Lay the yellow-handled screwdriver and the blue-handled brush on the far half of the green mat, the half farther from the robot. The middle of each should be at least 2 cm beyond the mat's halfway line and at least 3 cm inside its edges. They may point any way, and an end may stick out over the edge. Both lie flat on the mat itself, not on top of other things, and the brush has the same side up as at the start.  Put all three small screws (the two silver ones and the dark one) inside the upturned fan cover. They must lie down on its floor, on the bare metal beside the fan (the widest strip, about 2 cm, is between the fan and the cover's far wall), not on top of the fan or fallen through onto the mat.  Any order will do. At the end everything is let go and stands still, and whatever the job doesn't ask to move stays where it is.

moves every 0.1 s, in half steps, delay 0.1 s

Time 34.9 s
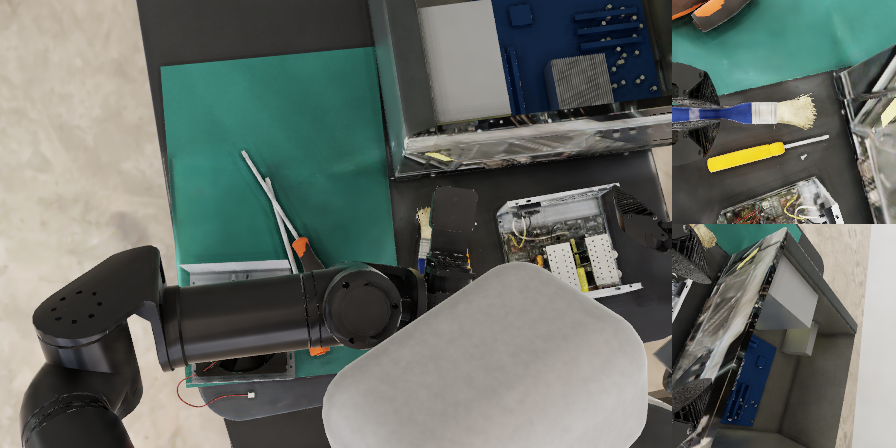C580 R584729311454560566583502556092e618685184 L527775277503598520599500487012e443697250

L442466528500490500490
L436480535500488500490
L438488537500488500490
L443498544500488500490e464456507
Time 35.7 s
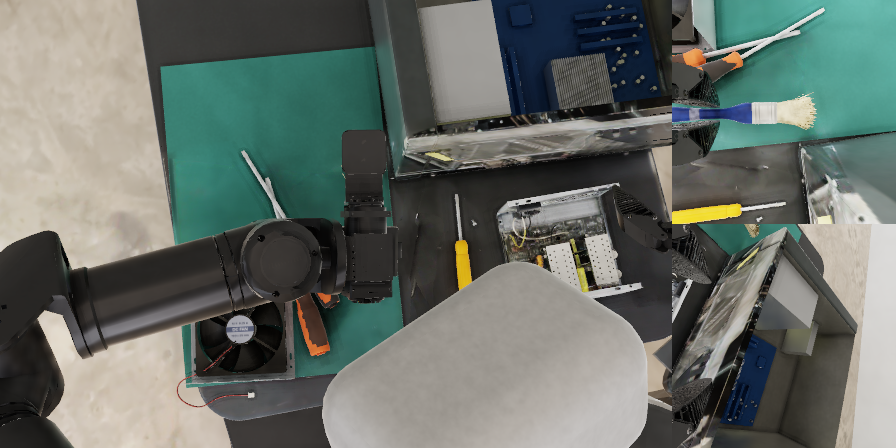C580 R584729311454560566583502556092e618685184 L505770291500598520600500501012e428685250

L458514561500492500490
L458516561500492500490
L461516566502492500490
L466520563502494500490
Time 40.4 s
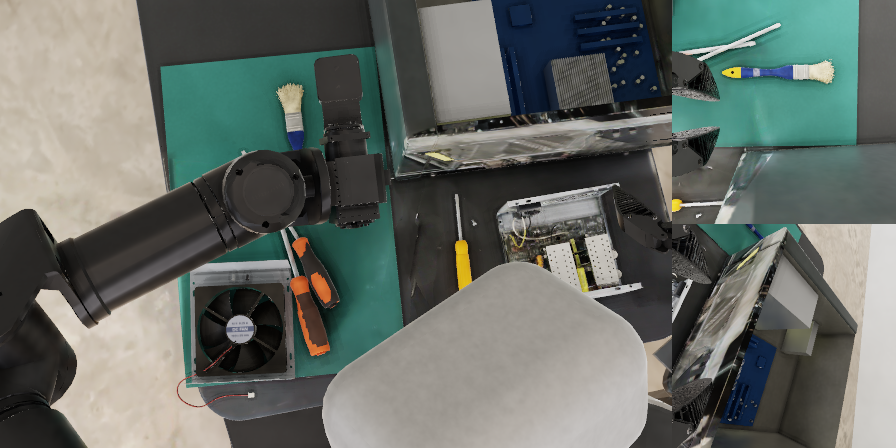C580 R584729311454560566583502556092e618685184 L505764309502597523599495510026e431684253

L562506451501502496506
L562510453499502494500
L562514451499504494500e523514506
L560516454e527512509
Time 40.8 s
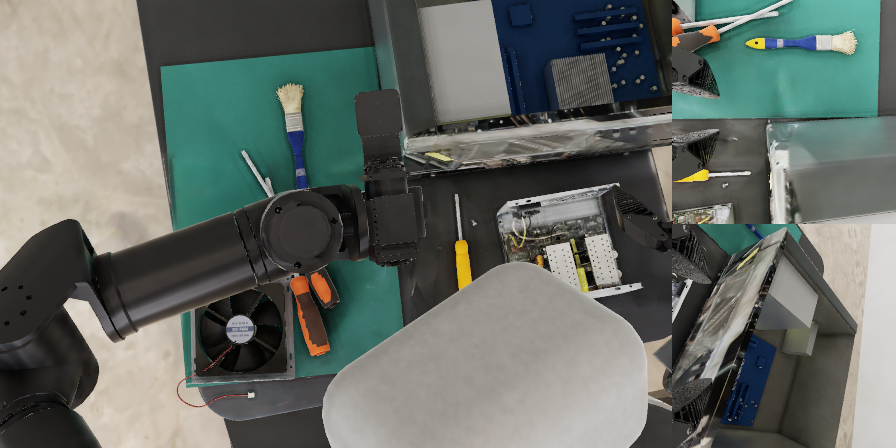C580 R584729311454560566583502556092e618685184 L517765300506597523599492509031e435689253

L560518454500504498500
L561520457501504496500
L561524457
L559526456501502496500
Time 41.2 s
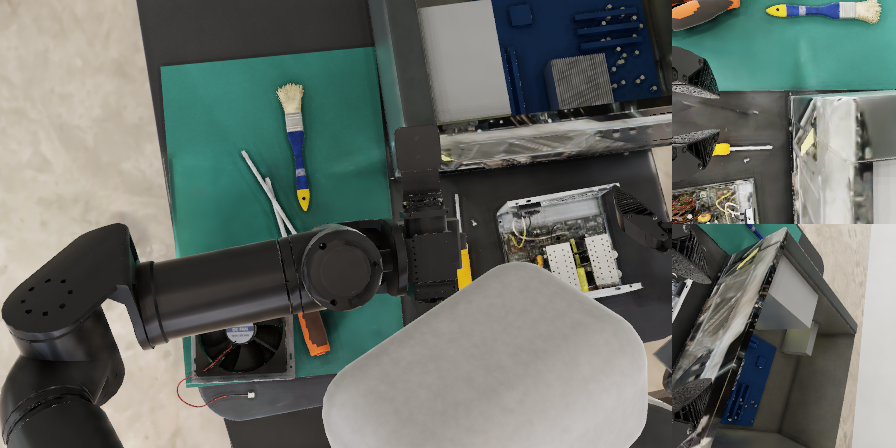C580 R584729311454560566583502556092e618685184 L528768292508597524599490507032e441692253

L538518473
L531522477e519502508
L532524484500500498500e522500510
L532524480
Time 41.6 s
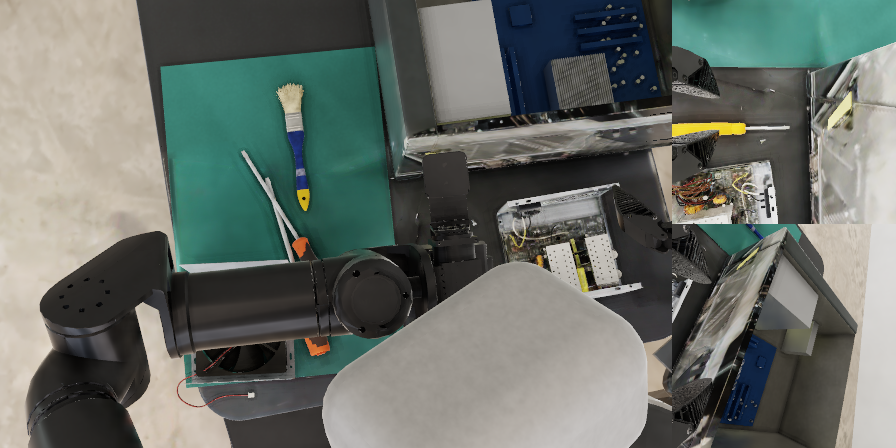C580 R584729311454560566583502556092e618685184 L536772286510596524599488506032e446696253

L516516491
L513518494
L511522498
L511522496500500498500
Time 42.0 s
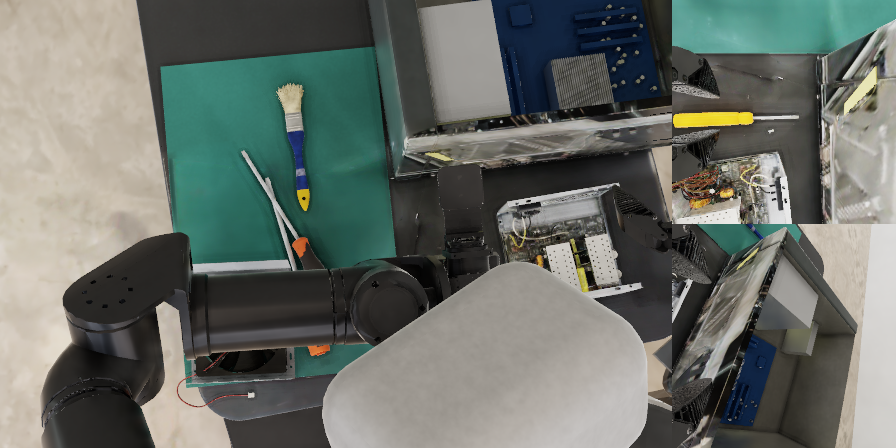C580 R584729311454560566583502556092e618685184 L540775284511596525599488505032e450697254

L509518498
L506514499
L506512499
L506512499
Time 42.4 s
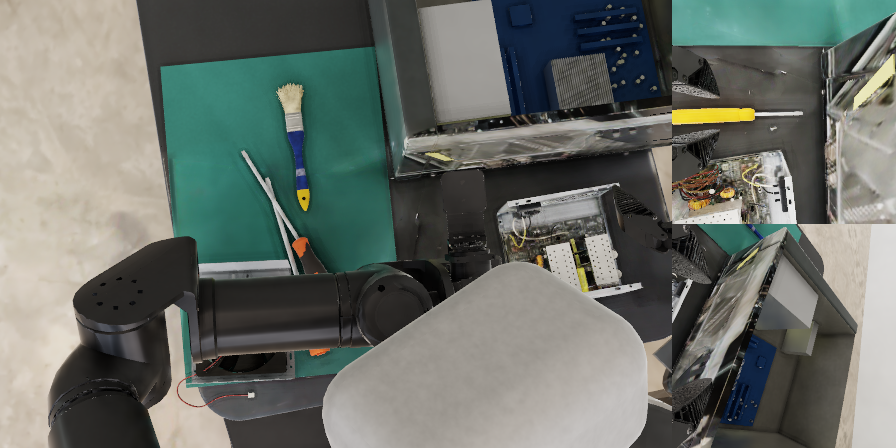C580 R584729311454560566583502556092e618685184 L541778284511596525599487505032e451698253

L506514499
L506512499
L504508499
L502504498
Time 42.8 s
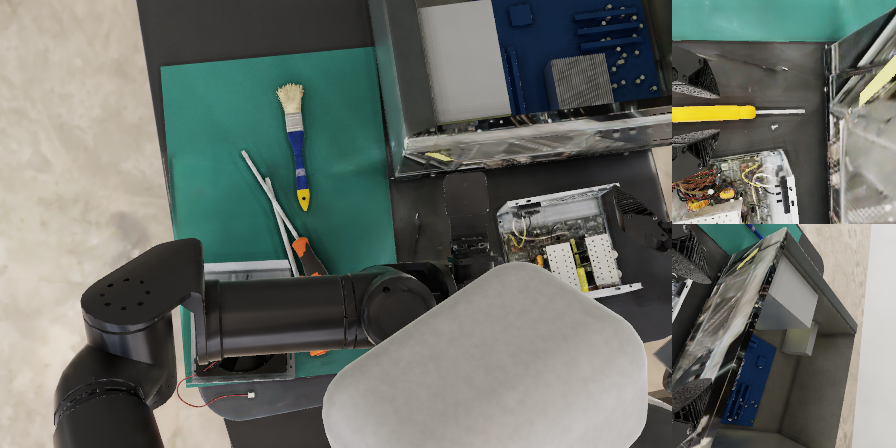C580 R584729311454560566583502556092e618685184 L542780284511596525599487505032e452699253

hold
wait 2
L504518503
L505532507
L503540507500502500500
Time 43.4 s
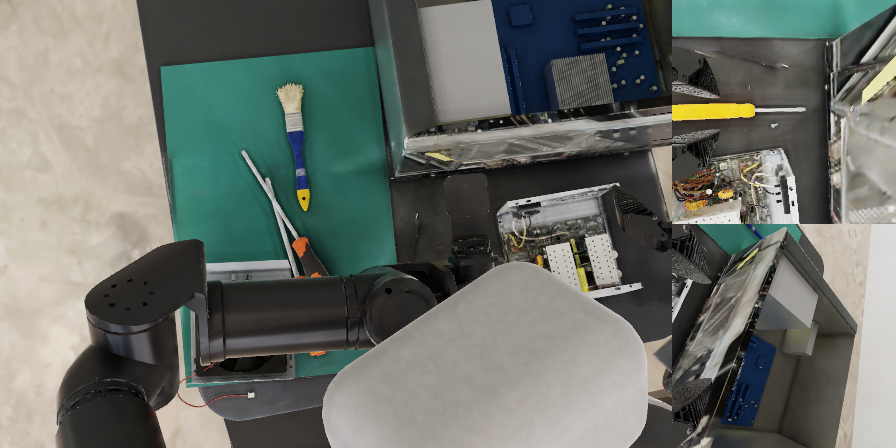C580 R584729311454560566583502556092e618685184 L543782284512596525599486505032e453699253

L503540507
L500532502e507518485
L498522500e503518482
L498510498500498500468
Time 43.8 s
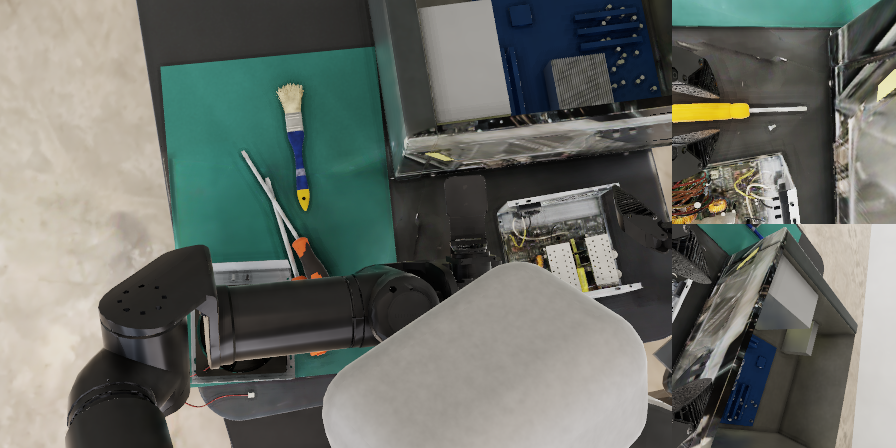C580 R584729311454560566583502556092e618685184 L544789285512596525599486504032e455701252

L496504501500498500468
L498502502500500500477
L498500502500500500483
L498500502500500500483
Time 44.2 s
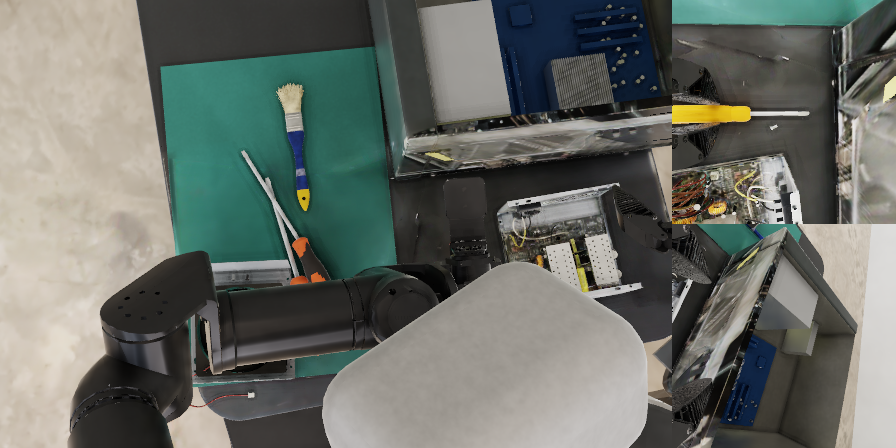C580 R584729311454560566583502556092e618685184 L544790285512596525599486504017e455703250

L498502502500500500483
L498484502
L498466500
L502436502
L504416503
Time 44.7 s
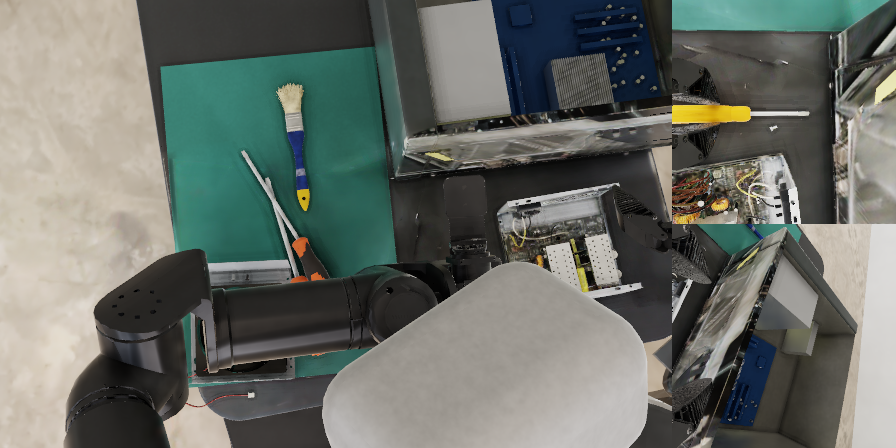C580 R584729311454560566583502556092e618685184 L543786284512596525599487504017e454702251

L505442507
L505478505
hold
hold
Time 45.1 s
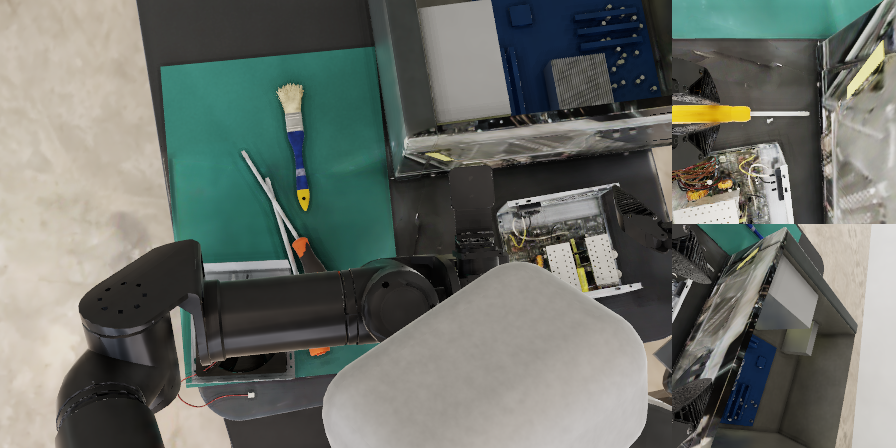C580 R584729311454560566583502556092e618685184 L544777285512596525599486504018e452699252

hold
L484476497500496500490
L467454494500492500490
L452452497498488498490
L443462497498486498490
L435478502498486500490
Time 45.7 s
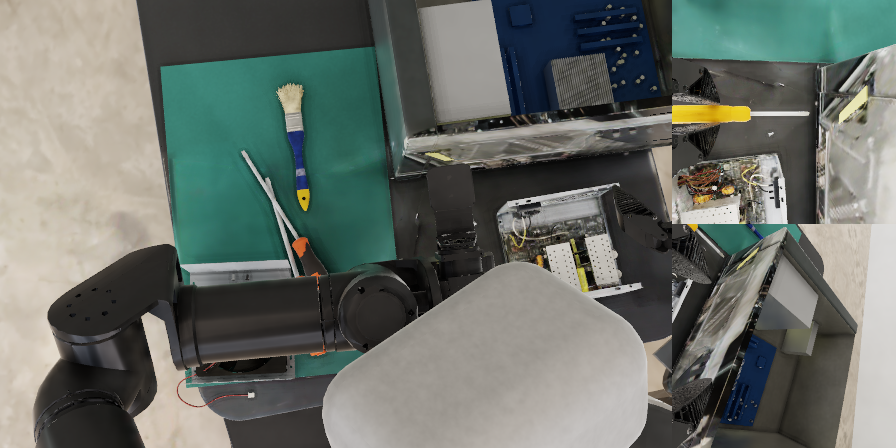C580 R584729311454560566583502556092e618685184 L536770284511596525599486510018e445698251

L434488506498488500490e445474490
L432498517500488500490e446468494
L434504528500490500490
L438512535500494500490
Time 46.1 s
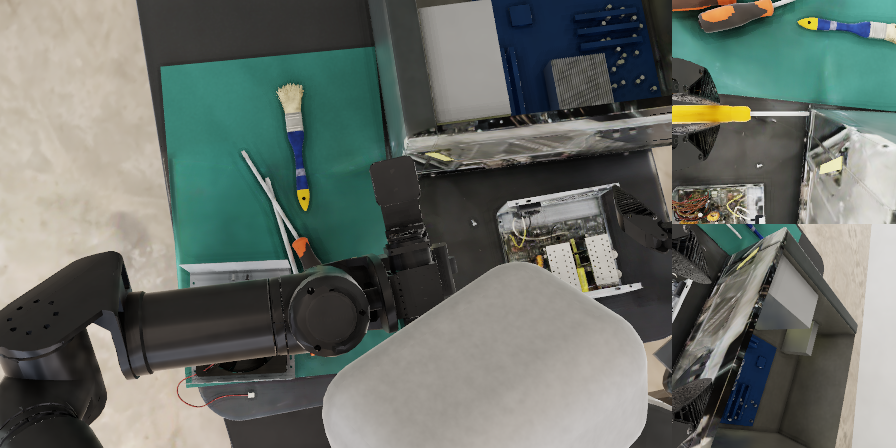C580 R584729311454560566583502556092e618685184 L523768285509597524597486519018e435694248

L442514546500494502490
L449516553
L456516559
L457518563502502500490
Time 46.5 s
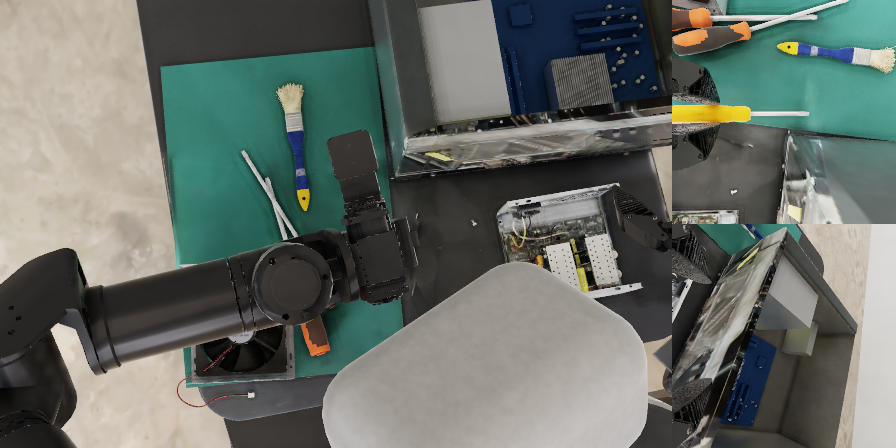C580 R584729311454560566583502556092e618685184 L513771294508597524597486522018e430690247

L459520565
L461520566502504502490
L466522563504508503490
L472524562504510501490
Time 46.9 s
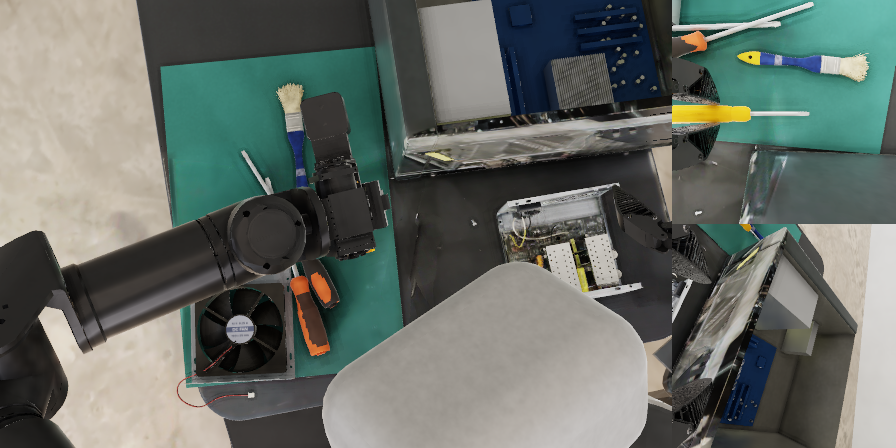C580 R584729311454560566583502556092e618685184 L506776306509597524597486519018e429686250

L470530559502510500490
L473532554502510502490
L479534547504510503490e524506515
L488534530502508502490e521512508
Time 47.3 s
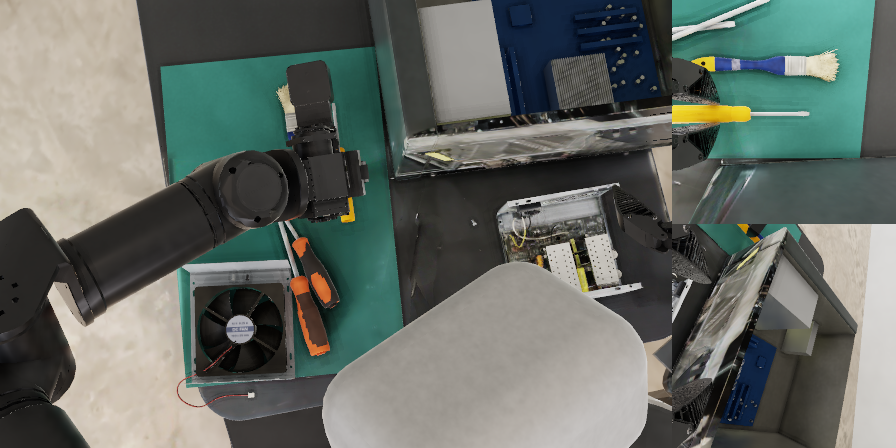C580 R584729311454560566583502556092e618685184 L501781316511596525598486511018e432684254

L494532519
L500526512
L499524504
L500516498500502500515
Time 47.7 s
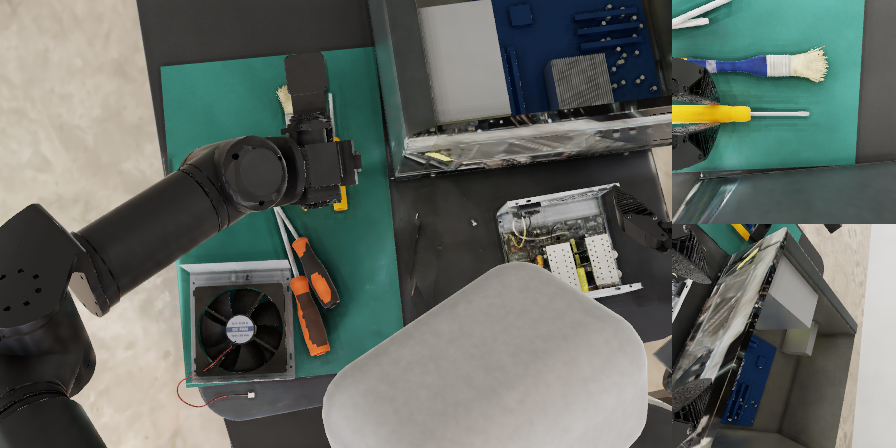C580 R584729311454560566583502556092e618685184 L499787321511596526599487509018e436685255

L502508498500502500515
L502502498500500500513
L502502498500500500506
hold
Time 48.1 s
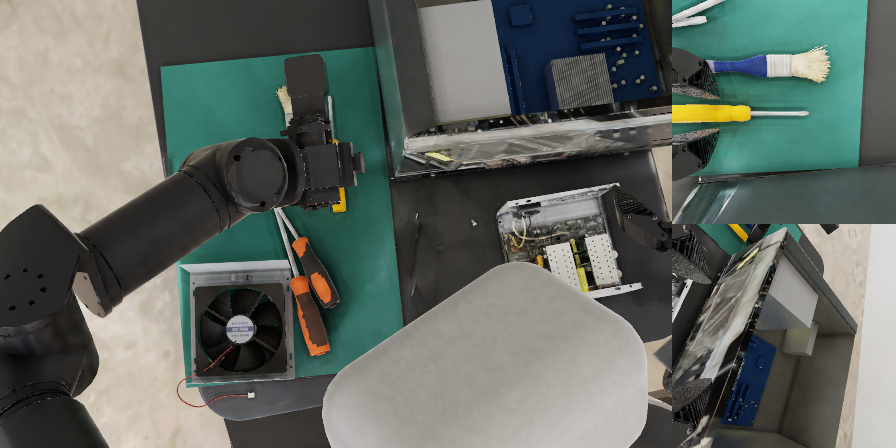C580 R584729311454560566583502556092e618685184 L499788320511596526599487509031e436686255

hold
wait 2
L502482500
L502466500
L499436504
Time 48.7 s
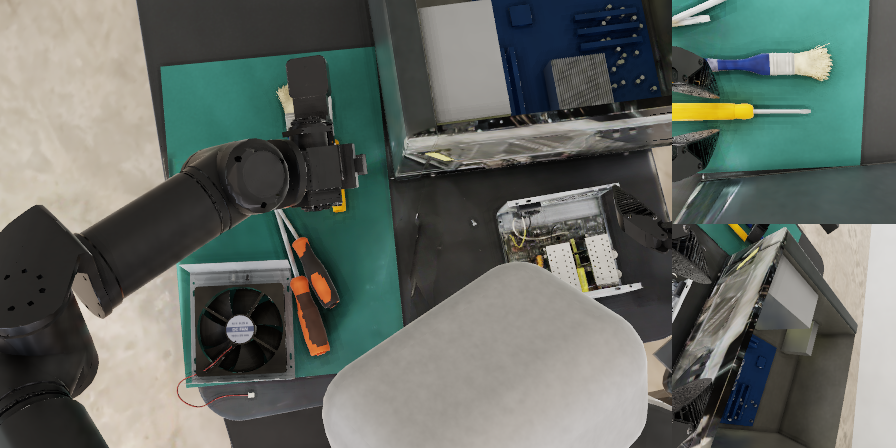C580 R584729311454560566583502556092e618685184 L500787320511596525599487508032e435685255

L495420503
L499444506
L499478506e493502495
Le499510494
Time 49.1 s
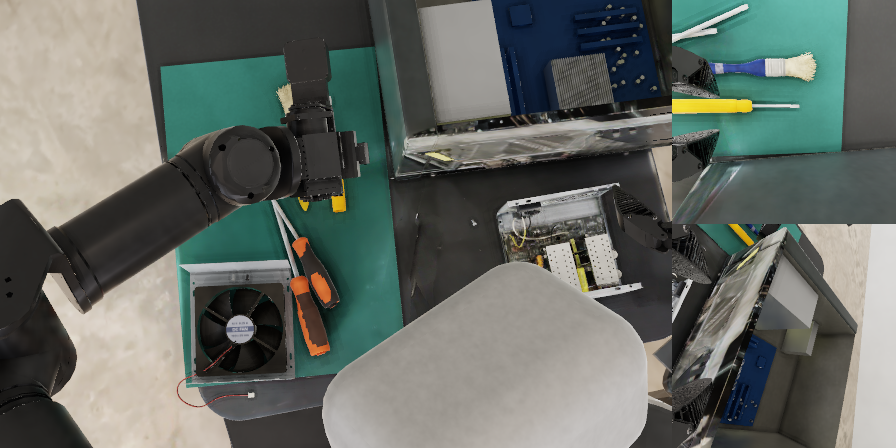C580 R584729311454560566583502556092e618685184 L500776320511596526599486508032e432682255

hold
L494502501
L492502500
L494500501
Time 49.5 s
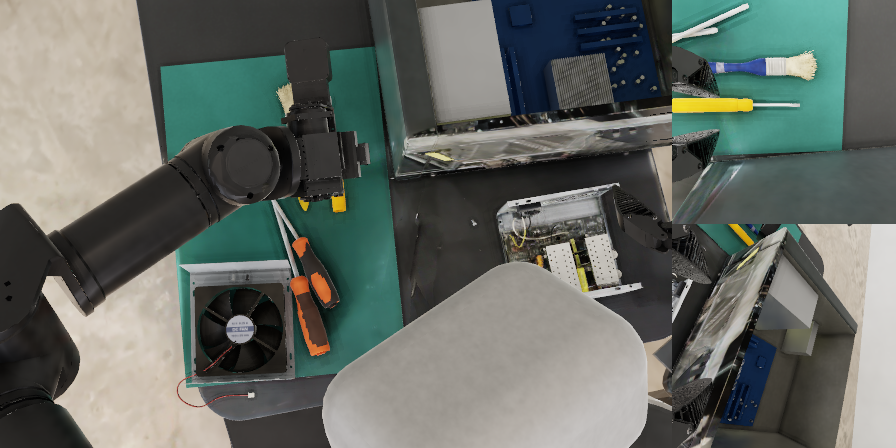C580 R584729311454560566583502556092e618685184 L500776320511596526599486508032e432683254

hold
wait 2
L508474491504510501500
L516446483506520503500
L534442472509530504500
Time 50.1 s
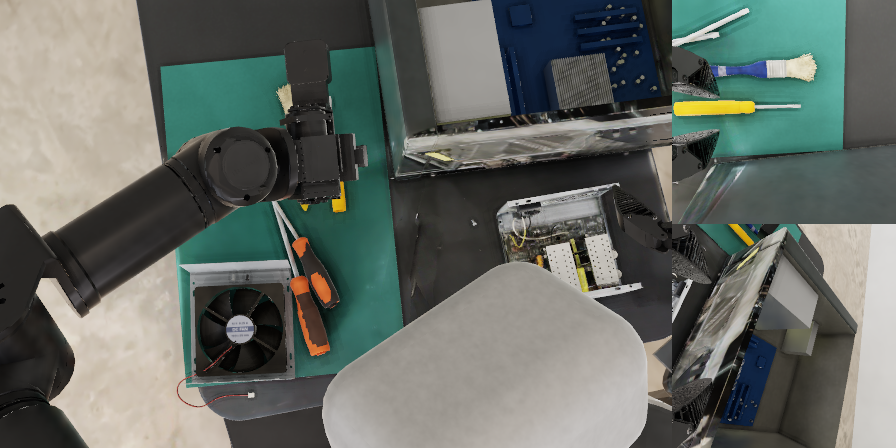C580 R584729311454560566583502556092e618685184 L500773319511596526599488504032e431682254

L545452466512534502500
L554470453512536502495
L556480452512536502495e501508496
L562494451510538500492e509516498
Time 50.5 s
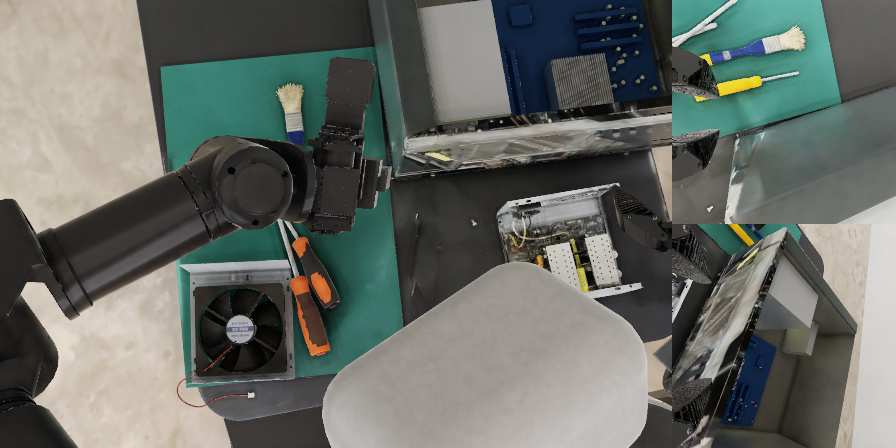C580 R584729311454560566583502556092e618685184 L508764312515594531598491480030e429679254

L568502454510538500494
L571508459511536498493
L571516459511536498495
L568526462511538498494
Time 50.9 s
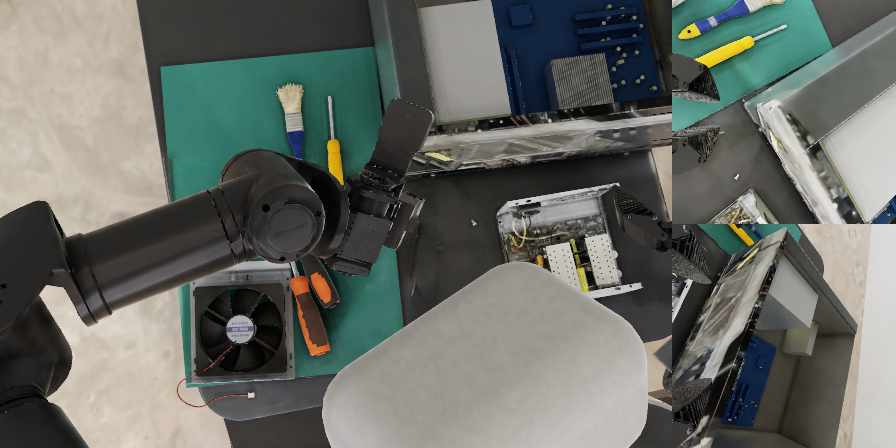C580 R584729311454560566583502556092e618685184 L520765305523591535589494455022e432681255

L570530464511538498500
L567534470509536498500
L566538476509536496500
L538526485505522497500e520520500
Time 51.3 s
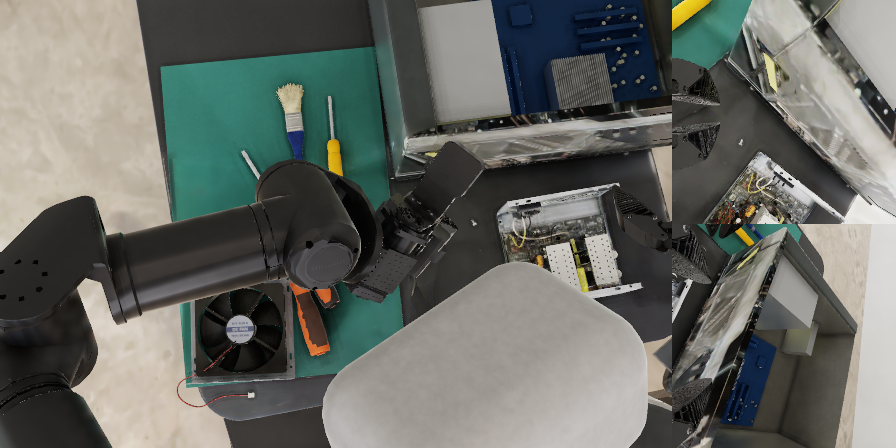C580 R584729311454560566583502556092e618685184 L533771301534587535574497433017e437684257

L529528487502518498500e517522495
L535530497505520497500
L536530495505522497500
L522518492503512496500
